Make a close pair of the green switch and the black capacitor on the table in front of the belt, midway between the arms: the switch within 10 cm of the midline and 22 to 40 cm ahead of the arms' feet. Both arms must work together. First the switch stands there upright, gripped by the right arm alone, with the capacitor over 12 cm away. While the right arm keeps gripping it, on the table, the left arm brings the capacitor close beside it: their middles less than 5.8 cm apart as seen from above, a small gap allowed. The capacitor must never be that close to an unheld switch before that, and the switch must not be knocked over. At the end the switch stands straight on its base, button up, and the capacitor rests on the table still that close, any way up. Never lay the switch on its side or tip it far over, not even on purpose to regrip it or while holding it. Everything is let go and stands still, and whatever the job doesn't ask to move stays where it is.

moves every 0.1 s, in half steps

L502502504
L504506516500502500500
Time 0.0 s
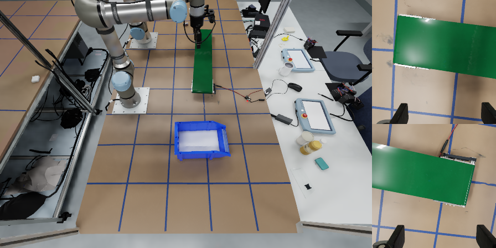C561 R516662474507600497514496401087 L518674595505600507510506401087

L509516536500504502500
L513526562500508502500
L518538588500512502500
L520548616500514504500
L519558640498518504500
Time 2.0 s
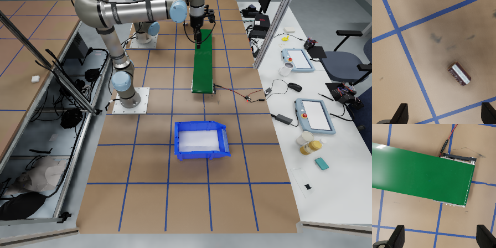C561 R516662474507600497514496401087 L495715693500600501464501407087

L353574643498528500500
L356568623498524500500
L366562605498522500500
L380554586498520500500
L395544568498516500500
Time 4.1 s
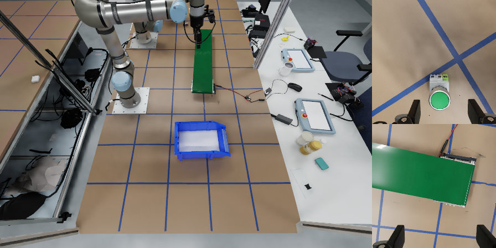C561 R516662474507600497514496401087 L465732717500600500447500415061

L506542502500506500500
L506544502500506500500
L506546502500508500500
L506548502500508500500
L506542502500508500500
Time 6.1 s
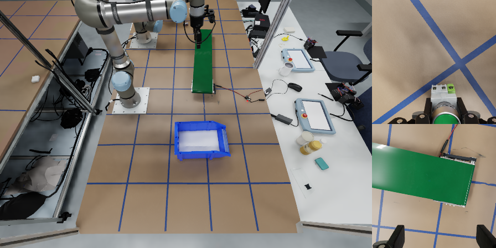C561 R516662474507600497514496401087 L466739716500600500442500418031

L485466472
L485468468
L483470466
L483470466
L481470466
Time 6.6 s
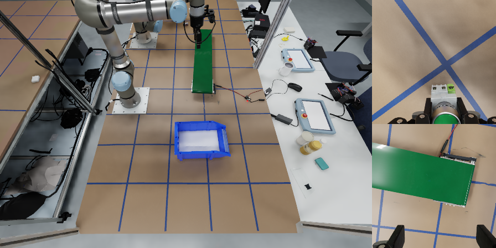C561 R516662474507600497514496401087 L464735712500600500442500418031

L481470464
L481470464
L481470464
L481470464
L483472466
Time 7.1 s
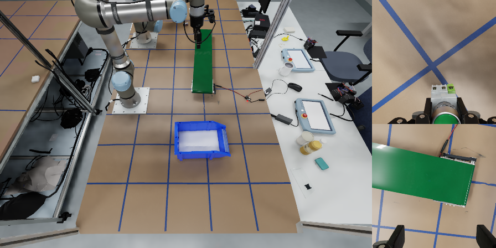C561 R516662474507600497514496401087 L461731706500600500442500418031

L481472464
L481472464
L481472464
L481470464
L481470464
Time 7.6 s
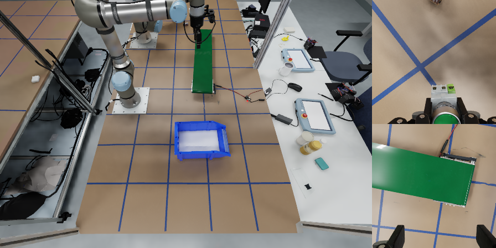C561 R516662474507600497514496401087 L459727701500600500442500418031

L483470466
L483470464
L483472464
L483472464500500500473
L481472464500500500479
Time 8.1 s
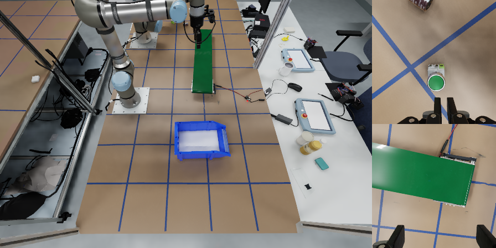C561 R516662474507600497514496401087 L457722695500600500442500418005

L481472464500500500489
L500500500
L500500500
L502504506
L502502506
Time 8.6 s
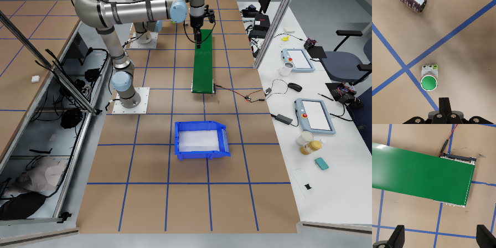C561 R516662474507600497514496401087 L456721693500600500442500418000

L502498504
L502498504
L502498504
L510502508500500500540
L520508512500498500540
L524512514500498500540
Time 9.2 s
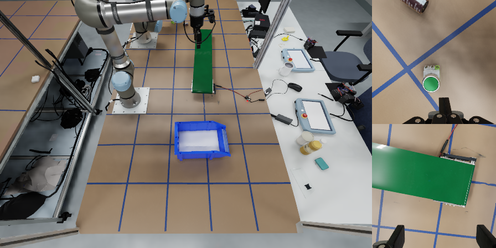C561 R516662474507600497514496401087 L457722694500600500442500418006

L526520514500498500540
L524528512502498500540
L522528510502498500533
L518534508502498500522
L514540506500498500522
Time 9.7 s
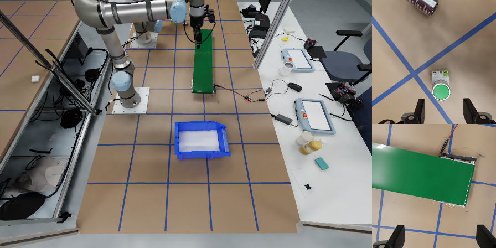C561 R516662474507600497514496401087 L460725696500600501443500418055

L510540504500498500512
L506542502
L504544500
L502542500
L500544498500498500500
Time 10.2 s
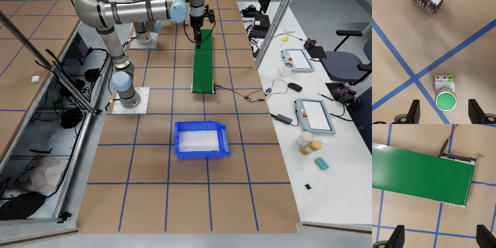C561 R516662474507600497514496401087 L462731696500600501444501417062

L500546498
L500542498
L498544498
L498544498500498500500
L498542498
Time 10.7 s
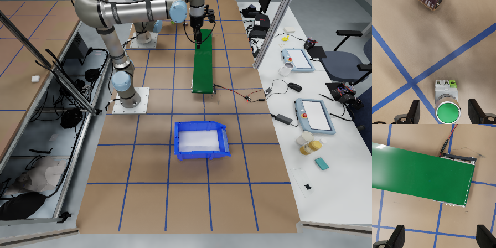C561 R516662474507600497514496401087 L462738696500600501444501417062

L498534498
L498526498
L498518498
L498512498
L498508498498500500460
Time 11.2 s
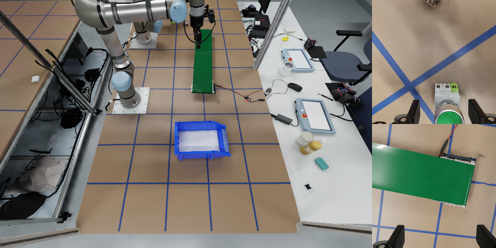C561 R516662474507600497514496401087 L462742696500600501445501417062

L498504498498500500460
L498502498498500500460
hold
L498500498500500500460
L500500500500500500467
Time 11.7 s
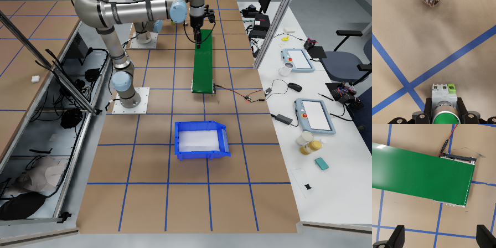C561 R516662474507600497514496401087 L462742696500600500445500417031

L500498500500500500469
L500498500500500500469
L500498500500500500469
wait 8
L498488498
L494478494
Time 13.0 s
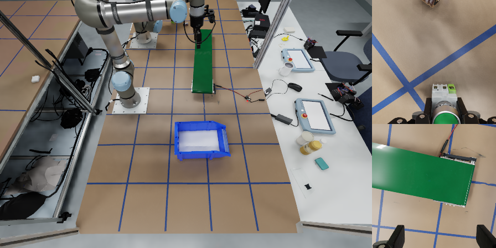C561 R516662474507600497514496401087 L461741696500600500445500417031

L492472492
L488468484
L484468480
L482470478
L477472472
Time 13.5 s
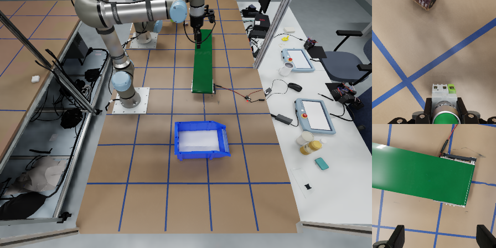C561 R516662474507600497514496401087 L460737695500600501445501417031

L475472470
L475474470
L482482476
L488490482
L492496488
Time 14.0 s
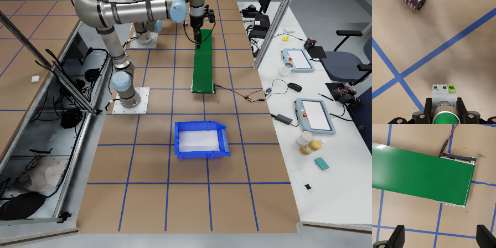C561 R516662474507600497514496401087 L457733691500600501445501417031

L496500492
L498502494
L498502496
hold
hold
